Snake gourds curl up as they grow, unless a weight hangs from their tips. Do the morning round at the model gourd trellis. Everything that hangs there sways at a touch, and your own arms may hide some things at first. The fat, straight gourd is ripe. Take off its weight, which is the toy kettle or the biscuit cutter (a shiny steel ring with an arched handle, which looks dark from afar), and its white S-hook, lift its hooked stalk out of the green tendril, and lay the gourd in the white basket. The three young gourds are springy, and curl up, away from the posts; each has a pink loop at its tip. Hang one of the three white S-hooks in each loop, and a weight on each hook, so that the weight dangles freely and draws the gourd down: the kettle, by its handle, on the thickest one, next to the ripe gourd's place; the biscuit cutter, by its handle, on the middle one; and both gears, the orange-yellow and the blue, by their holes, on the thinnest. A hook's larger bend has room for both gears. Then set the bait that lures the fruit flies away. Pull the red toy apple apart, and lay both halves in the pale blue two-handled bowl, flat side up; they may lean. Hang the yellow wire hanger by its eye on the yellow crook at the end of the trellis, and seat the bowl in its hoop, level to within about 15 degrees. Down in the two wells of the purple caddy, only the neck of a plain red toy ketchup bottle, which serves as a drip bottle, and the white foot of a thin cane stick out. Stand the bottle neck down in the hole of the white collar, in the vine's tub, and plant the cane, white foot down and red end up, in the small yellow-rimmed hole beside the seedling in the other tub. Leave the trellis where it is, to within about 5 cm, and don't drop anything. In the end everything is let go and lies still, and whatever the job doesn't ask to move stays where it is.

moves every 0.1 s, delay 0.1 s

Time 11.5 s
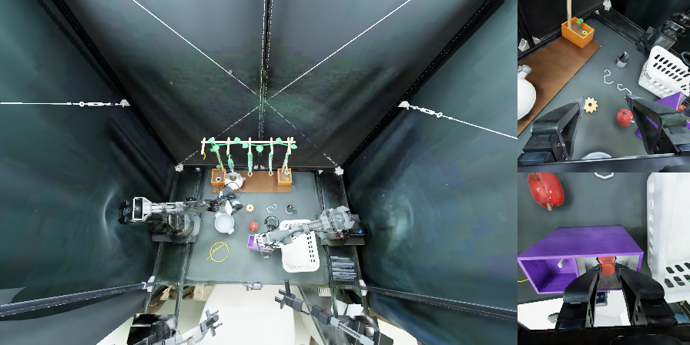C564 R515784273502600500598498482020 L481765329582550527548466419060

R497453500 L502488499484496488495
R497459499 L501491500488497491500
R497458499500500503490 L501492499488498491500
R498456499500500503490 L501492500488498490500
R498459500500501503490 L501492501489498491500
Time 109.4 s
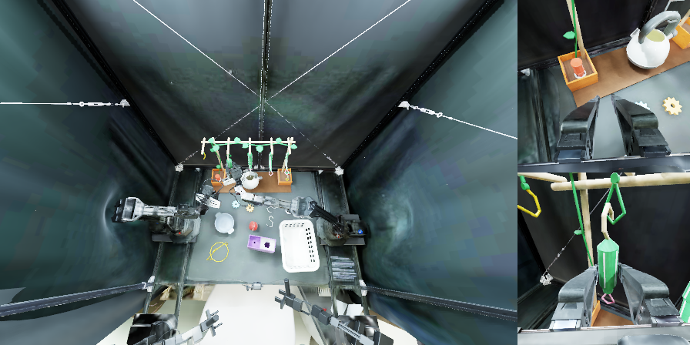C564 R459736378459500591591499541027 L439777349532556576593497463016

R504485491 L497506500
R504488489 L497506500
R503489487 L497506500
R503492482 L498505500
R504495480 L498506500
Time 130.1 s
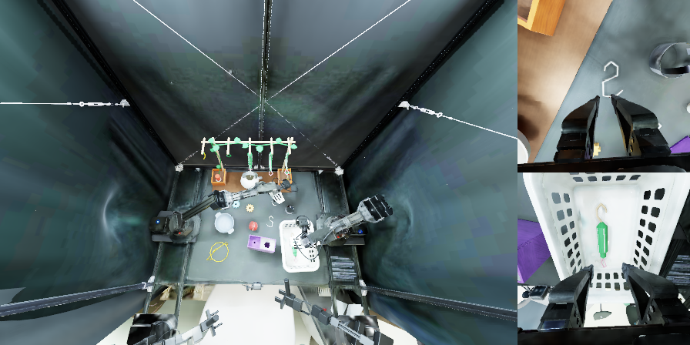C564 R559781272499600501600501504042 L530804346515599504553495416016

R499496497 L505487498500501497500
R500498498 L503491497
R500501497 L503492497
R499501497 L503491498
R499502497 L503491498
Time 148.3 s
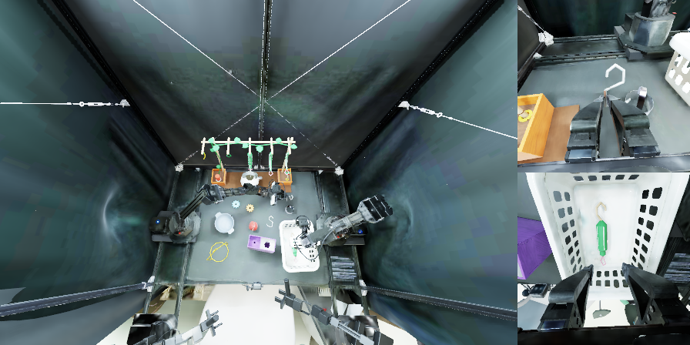C564 R559779272500600501600500504042 L554796346595530491490501400003

L510502494500500499498
L510502493
L510501492
L506501493
L502502494
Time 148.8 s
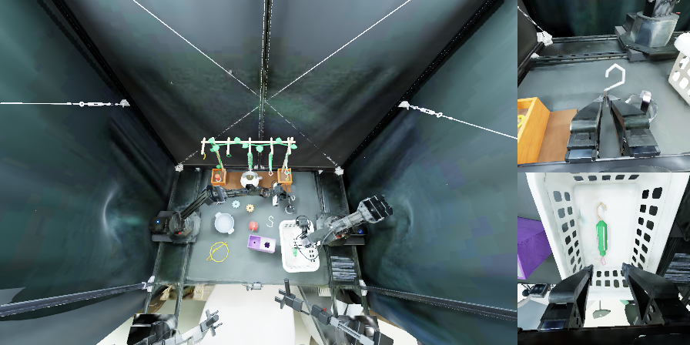C564 R559779272500600501600500504042 L558797346595529491491500400003

L501501495
L501500495
L501501495
L501501495
L501500495
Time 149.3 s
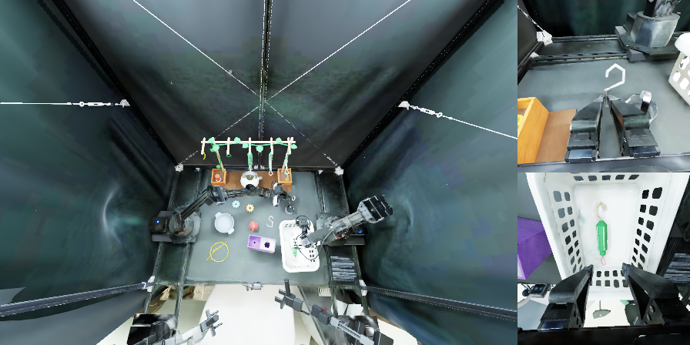C564 R559779272500600501600500504042 L558798346595529491491500400003

L501500494
L501500494
L501499494
L501500496
L501499495
L501500495
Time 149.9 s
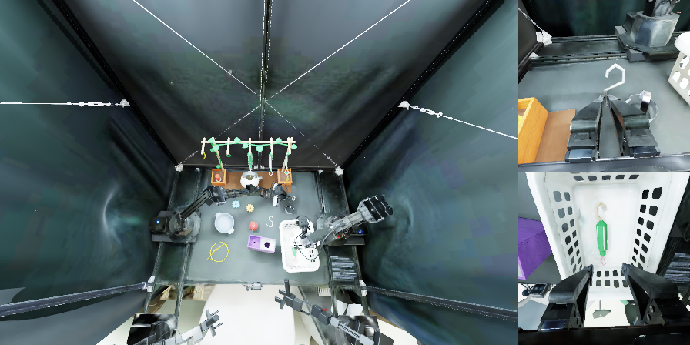C564 R559779272500600501600500504042 L558798345595529491491500400003

L500500496
L500500497
L500500498
L500500498
L500500498
L500500498
L500500498
L500500498
L500500498
L500500498
L500500498
L500500498
L500500498
L500500498
L499500492
L499500486
L499499482500501501498
L500496482
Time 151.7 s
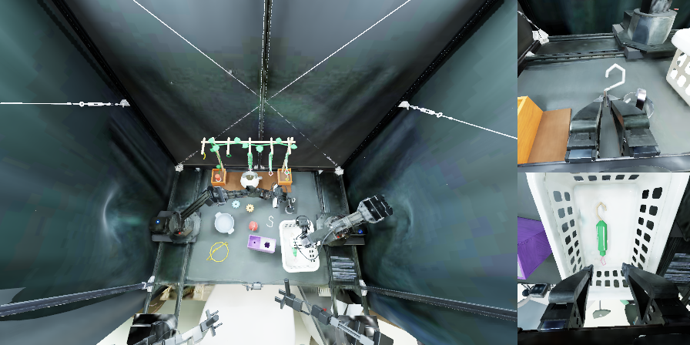C564 R559779272500600501600500504042 L557799342595530490490500401003

L500490486
L499488488
L500486488
L500486489500499499498
L502481493497498498498
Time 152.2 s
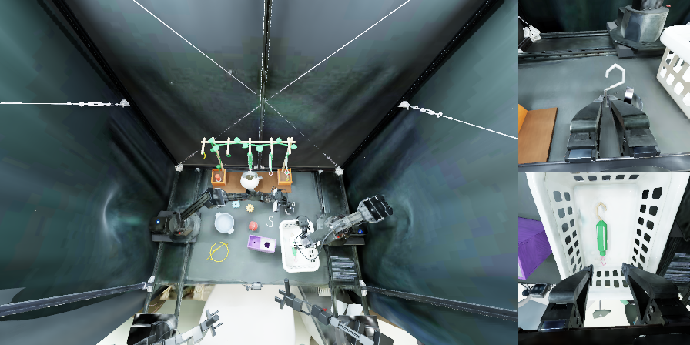C564 R559779272500600501600500504042 L557800336595531490489499401003

L504475497496498498498
L504474501494497498498
L504473502494496497498
L502471503492496492498
L499469503490496488498
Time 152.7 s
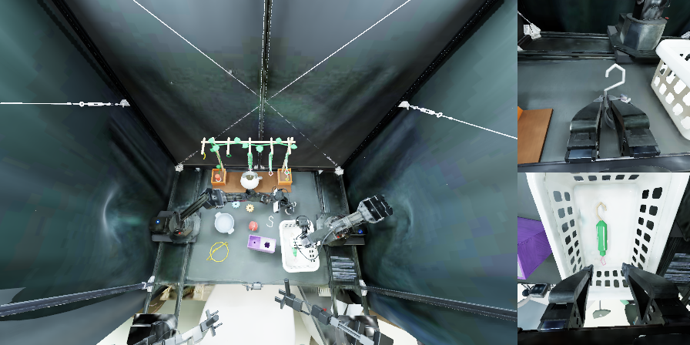C564 R559779272500600501600500504042 L558795335596528491494490401003

L497466504488496485498
L496467505488496484498
L498471505493497488498
L499478506497498493498
L500483505500499496498
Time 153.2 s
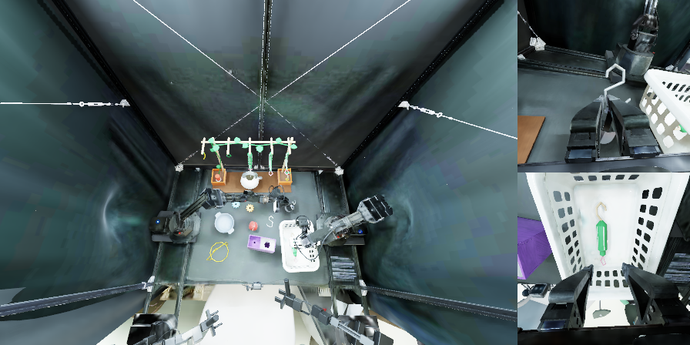C564 R559779272500600501600500504042 L558788334599512492495477403003

L499486505
L499486505
L499486505
L499487505
L499487505
L499486505
L499487505
L499486505
L499486505
L499486505
L499487505
L499486505
L499489505
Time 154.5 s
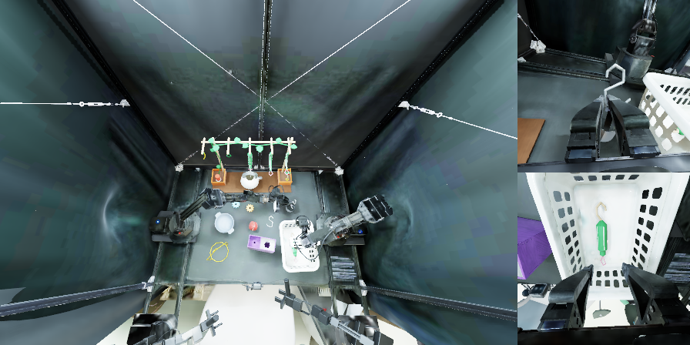C564 R559779272500600501600500504042 L558787334599511492494477403003

L499492505
L499492505
L499493505
L499493505
L499493504
L499493505
L499492505
L499494504
L499496503
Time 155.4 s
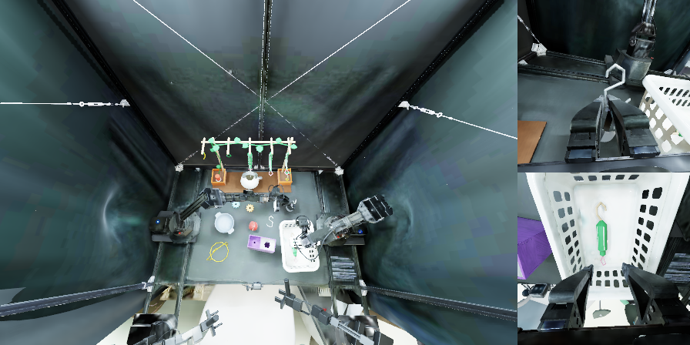C564 R559779272500600501600500504042 L558785335599510492494477403003

L500497502
hold
hold
L492489504501492499498
L485477509502484498498
L481472510501480497498
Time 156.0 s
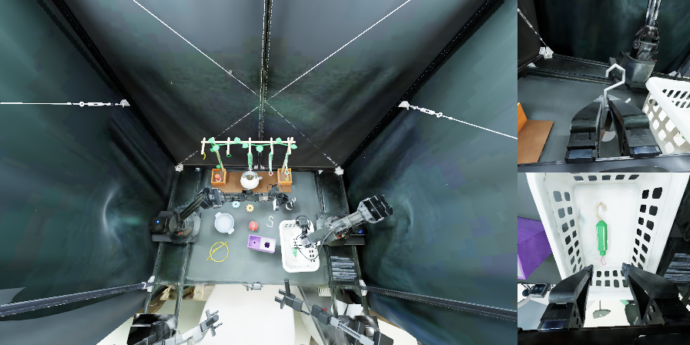C564 R559779272500600501600500504042 L555781340600508503504481402003

L481473507501479497498
L481476506500479498498
L480476508499479498498
L480476509499478497498
L480477510500478497498
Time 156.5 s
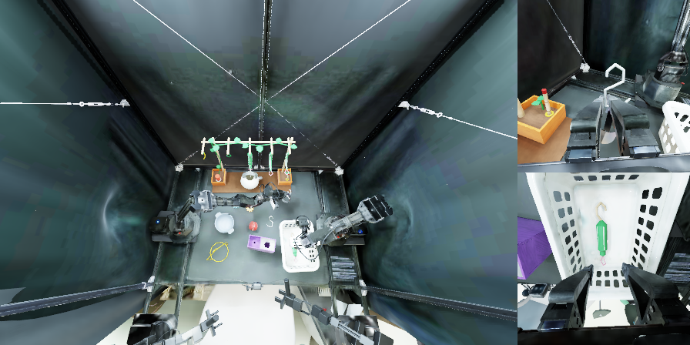C564 R559779272500600501600500504042 L547768345595503533533484407003

L481475509501479496498
L482472509501479496498
L482473509501479496498
L482473510501478496498
L482472509501478495498
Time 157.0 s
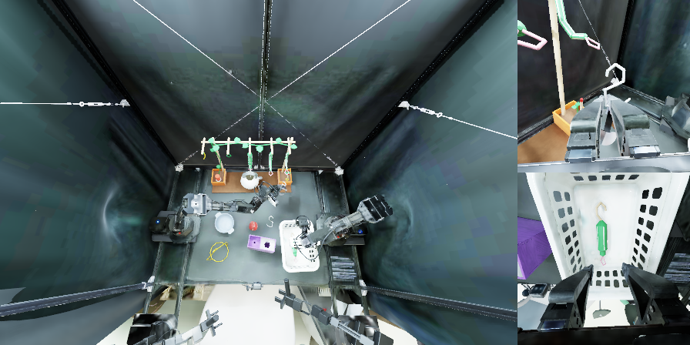C564 R559779272500600501600500504042 L536754353575496566565485425003

L483472508502479495498
L483475508502479496498
L484477509502479497498
L491487504502487498498
L498498499501495500498
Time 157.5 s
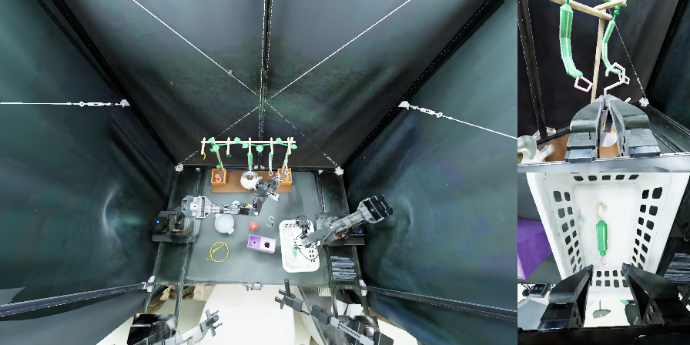C564 R559779272500600501600500504042 L526741360549489586585483450003

L504506496
L507506495
L507505494
L507505494
L507505494
L507505494
L508506494
L508506494
L507506495
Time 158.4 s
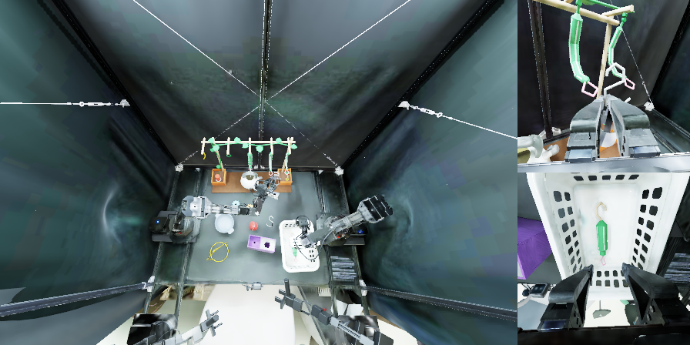C564 R559779272500600501600500504042 L526741360548489587585482451003

L507506495
L507507495
L507507495
L507507495
L507507495
L507507495
L505505496
L503504497
hold
